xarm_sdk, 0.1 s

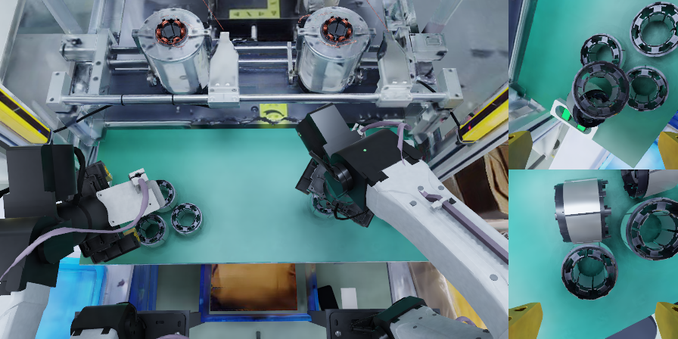R 233 -142 104, 16 -11 -98, -51 -86 2, 77. L 201 227 157, 41 -7 -91, -85 -40 -35, 85. Camera 52 6 722, 35 0 -94, -1 -100 0
right.set_servo_cartesian([232.7, -141.6, 103.7, 179.0, -11.1, -30.7])
right.set_gripper_position(697)
left.set_servo_cartesian([200.7, 227.2, 157.1, -159.1, -12.9, -69.4])
left.set_gripper_position(770)

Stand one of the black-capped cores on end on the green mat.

right.set_servo_cartesian([232.8, -135.5, 94.8, 179.6, -10.2, -35.8])
right.set_gripper_position(687)
left.set_servo_cartesian([200.2, 224.4, 150.3, -157.3, -10.4, -75.9])
left.set_gripper_position(761)
